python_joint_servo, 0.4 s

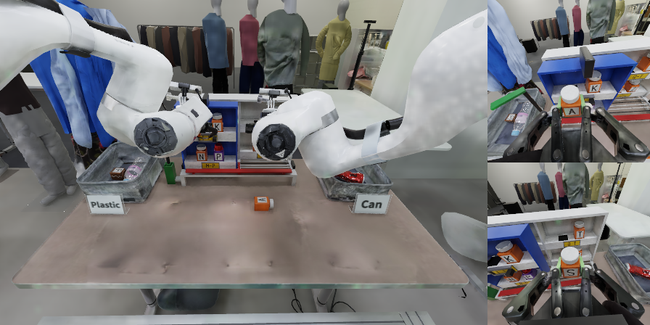R joints 11 0 26 -124 -98 140 121, 597 -81 268, 94 -9 -34, -10 -100 0, 39. L joints -53 -11 25 -132 111 149 -118, 595 162 272, 94 2 -35, 2 -100 -1, 39. Camera -58 15 561, 83 -3 -55, -2 -100 2
right.servo_j([0.190, -0.005, 0.458, -2.156, -1.716, 2.442, 2.115])
right.gripper.move(0.039)
left.servo_j([-0.917, -0.184, 0.432, -2.305, 1.934, 2.608, -2.059])
left.gripper.move(0.039)

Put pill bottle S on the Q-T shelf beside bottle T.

right.servo_j([0.165, 0.120, 0.433, -2.007, -1.780, 2.515, 2.070])
right.gripper.move(0.000)
left.servo_j([-0.912, -0.120, 0.451, -2.247, 1.967, 2.645, -2.098])
left.gripper.move(0.000)
